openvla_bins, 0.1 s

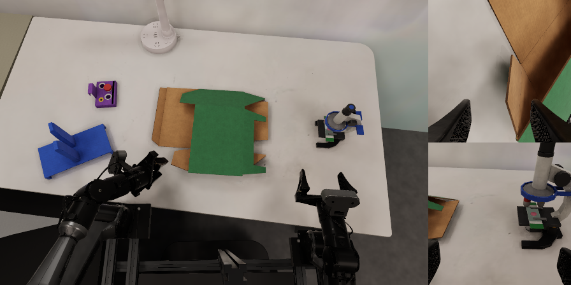R 301 95 741, 5 -80 60, 100 8 1, 100. L -167 77 818, 49 -21 84, 45 -77 -46, 48. Camera 878, 0 -34 -94

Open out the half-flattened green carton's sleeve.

128 128 128 128 128 128 255 131 129 129 117 133 119 123
